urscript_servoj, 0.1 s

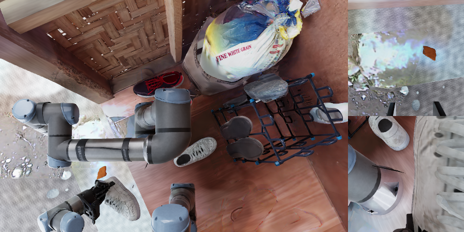R joints 66 -97 -102 -111 73 204, -219 117 207, 69 2 -72, -48 -74 -47, 6. L joints 66 -72 -115 -80 105 160, -311 420 274, -15 -22 -96, -5 -97 23, 43. Camera 143 207 1368, 3 7 -100, 90 -43 0
servoj([1.1592, -1.6960, -1.7784, -1.9459, 1.2713, 3.5611]) # right
rq_move(236) # right
servoj([1.1509, -1.2585, -2.0069, -1.4000, 1.8322, 2.7911]) # left
rq_move(129) # left

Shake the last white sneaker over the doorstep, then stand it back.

servoj([0.9058, -1.2726, -1.9336, -1.7371, 1.3901, 2.9999]) # right
rq_move(254) # right
rq_move(128) # left
